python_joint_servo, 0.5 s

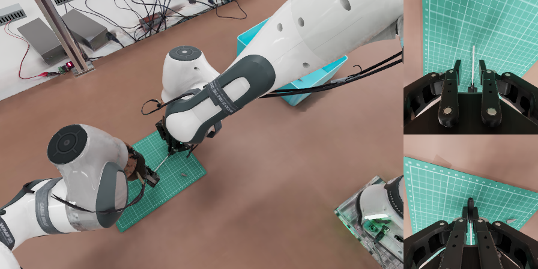R joints 30 35 8 -112 18 151 93, 484 -115 31, -8 25 -97, -95 -31 0, 9. L joints -55 37 6 -106 -26 156 -138, 448 -20 61, 9 -27 -96, 94 33 -1, 28. Camera 153 -4 764, 39 -26 -88, -55 -84 0
right.servo_j([0.517, 0.614, 0.136, -1.956, 0.319, 2.629, 1.627])
right.gripper.move(0.009)
left.servo_j([-0.965, 0.642, 0.107, -1.856, -0.457, 2.727, -2.409])
left.gripper.move(0.028)

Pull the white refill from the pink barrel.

right.gripper.move(0.000)
left.servo_j([-0.998, 0.739, 0.141, -1.746, -0.431, 2.694, -2.471])
